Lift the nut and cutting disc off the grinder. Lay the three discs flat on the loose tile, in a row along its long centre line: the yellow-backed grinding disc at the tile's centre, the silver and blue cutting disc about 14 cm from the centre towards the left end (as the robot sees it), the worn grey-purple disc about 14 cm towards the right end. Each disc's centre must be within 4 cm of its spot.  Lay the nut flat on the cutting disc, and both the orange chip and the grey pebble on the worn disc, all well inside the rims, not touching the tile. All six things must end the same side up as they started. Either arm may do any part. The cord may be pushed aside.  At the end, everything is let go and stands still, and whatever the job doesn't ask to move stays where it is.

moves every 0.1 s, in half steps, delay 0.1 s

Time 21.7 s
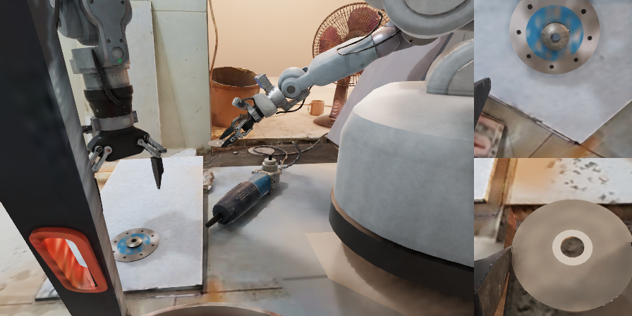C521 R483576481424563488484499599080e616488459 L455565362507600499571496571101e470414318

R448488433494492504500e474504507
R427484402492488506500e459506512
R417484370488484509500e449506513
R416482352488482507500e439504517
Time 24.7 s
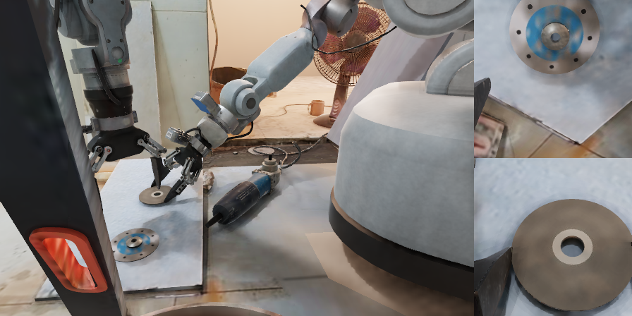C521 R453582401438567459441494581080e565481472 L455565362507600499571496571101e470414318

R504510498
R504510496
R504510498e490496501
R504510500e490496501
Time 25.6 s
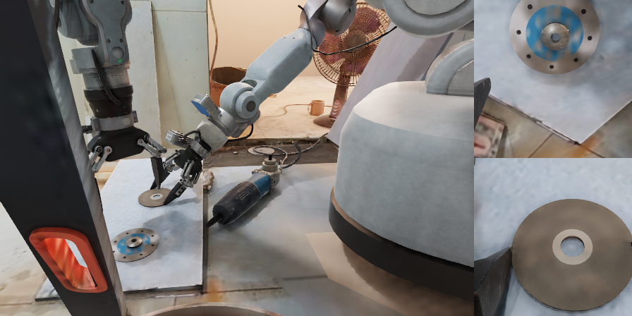C521 R453583400437566459441494581080e563480471 L455565362507600499571496571101e470414318

R502502500500500500523
R502502500500500500518
R502502500500500500505
hold
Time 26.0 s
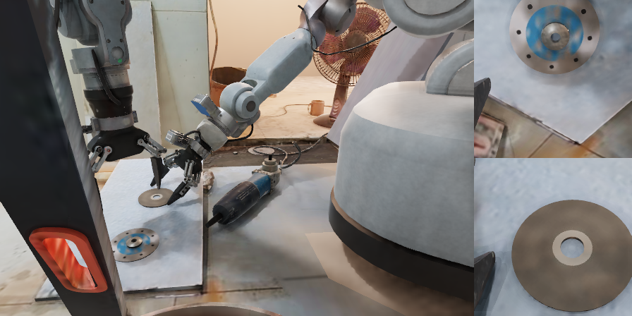C521 R453583400437566459441494581101e563480471 L455565362507600499571496571101e470414318

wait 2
R508484506
R515466511
R515458509
R510456503
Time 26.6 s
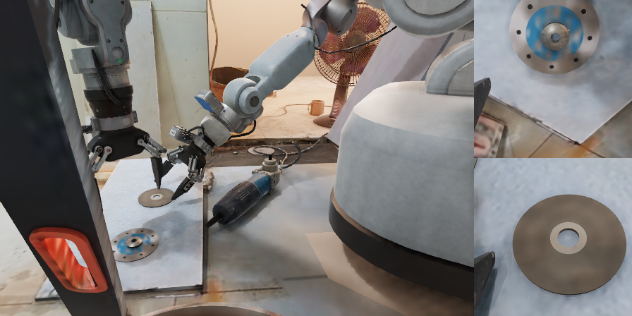C521 R455581402438567459441494581101e566480475 L455565362507600499571496571101e470414318

R504470500
R500486498
R498494498
R498498502
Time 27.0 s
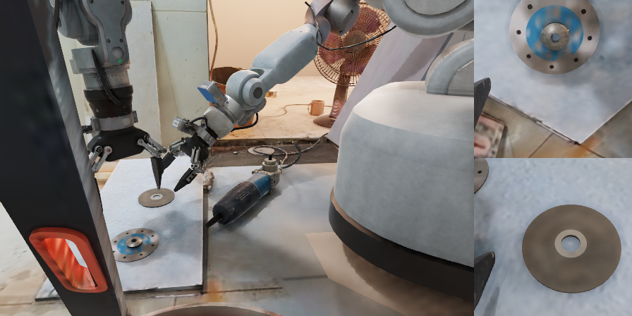C521 R457576402437566459441494580101e568480479 L455565362507600499571496571101e470414318

R498498502
R498498502
R498498502
R498498502
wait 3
R509498520500504498500
R520498539500508496500
R536498564502516492500
R548496575499520490500
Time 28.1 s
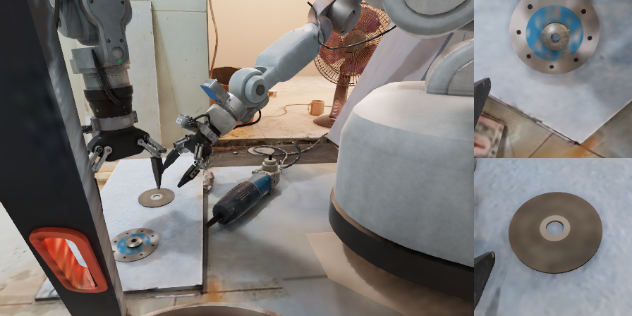C521 R459576409437568462445495583101e572479483 L455565362507600499571496571101e470414318

R555490587497522490500
R559490597499524490500
R559488599499524490500
R561488597499524490500
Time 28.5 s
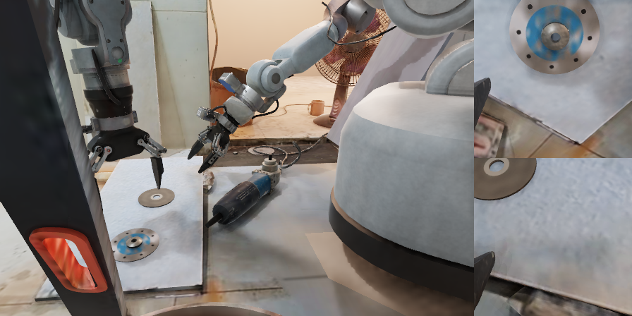C521 R470576429437573473460499591101e586477493 L455565362507600499571496571101e470414318

R560490601499526490500
R562492601499526488500
R560494603499526488500
R558496603499526490500
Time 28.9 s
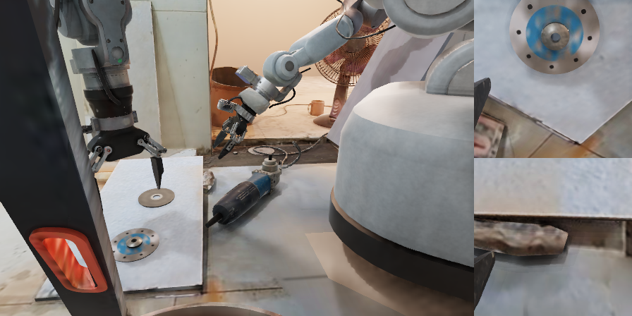C521 R483574451440578485478502598101e600473501 L455565362507600499571496571101e470414318

R560504605499526490500
R560512605499524488500e542468532
R558516607501524488500e534468528
R556516611501526490500
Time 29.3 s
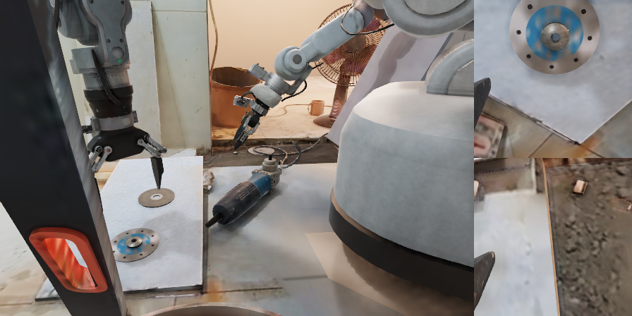C521 R495576473445583495497503600101e610467507 L455565362507600499571496571101e470414318

R556518607501526490500
R560522611501526488500
R560522613501526488500
R562524615501526486500
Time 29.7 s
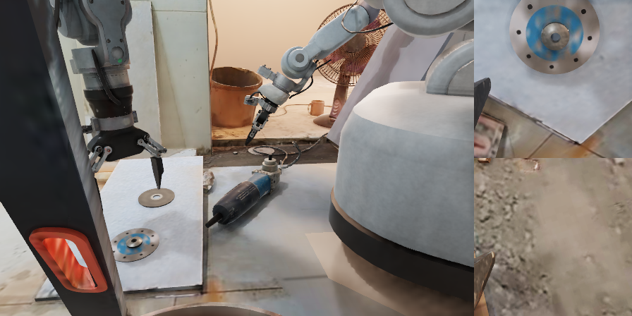C521 R507579495452587505515503599101e616462510 L455565362507600499571496571101e470414318

R562526609501526486500
R558528605501526488500
R555538587502516492500e501486512
R550544571502508496500e497490510
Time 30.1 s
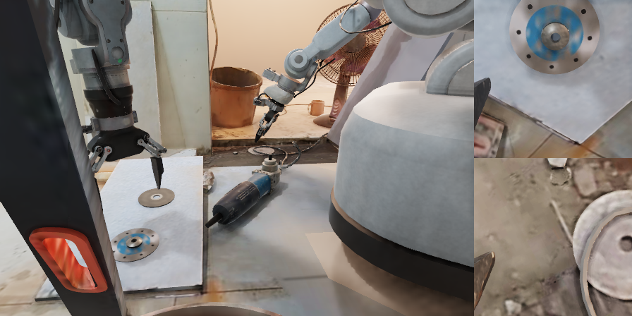C521 R518584516460591512532501595101e619459512 L455565362507600499571496571101e470414318

R541542554
R532536538
R517522521
R506510506
